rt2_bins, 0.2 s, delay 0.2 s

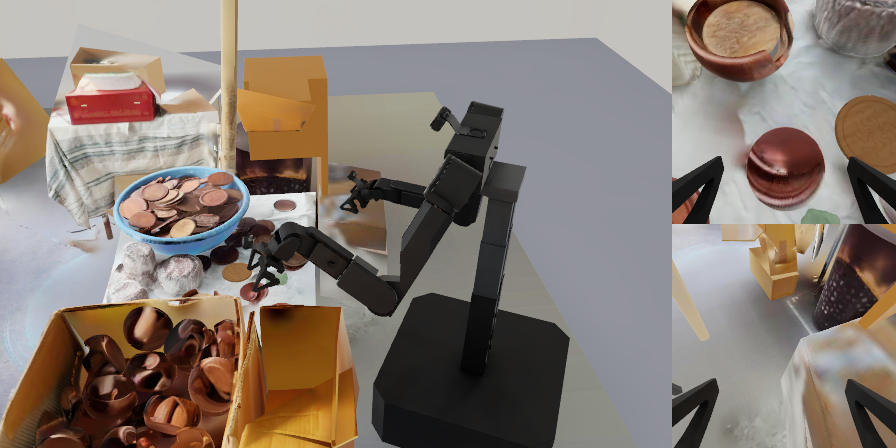R 603 -285 -116, 83 -12 -54, -4 -99 15, 99. L 605 462 57, 54 39 -75, 59 -80 1, 98. Base. Camera -152 1713 1229, 31 -77 -56, -93 -37 0

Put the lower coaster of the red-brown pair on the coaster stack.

0 128 128 128 128 128 128 2 128 128 124 129 128 128 0 128 128 128
